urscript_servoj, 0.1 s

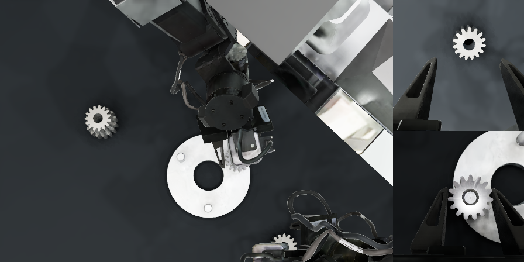R joints 68 114 -51 -32 -26 -11, 231 74 28, 40 56 -73, 81 -58 0, 42. L joints -23 78 -50 23 3 26, 275 232 71, 19 -18 -97, -70 -71 0, 62. Camera 336 82 855, -11 -11 -99, -69 72 0
servoj([1.1794, 1.9885, -0.8942, -0.5638, -0.4507, -0.1967]) # right
rq_move(141) # right
servoj([-0.4054, 1.3620, -0.8681, 0.3937, 0.0546, 0.4497]) # left
rq_move(86) # left

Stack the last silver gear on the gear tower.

servoj([1.2162, 1.9244, -0.9404, -0.4790, -0.4753, -0.1800]) # right
rq_move(255) # right
rq_move(84) # left
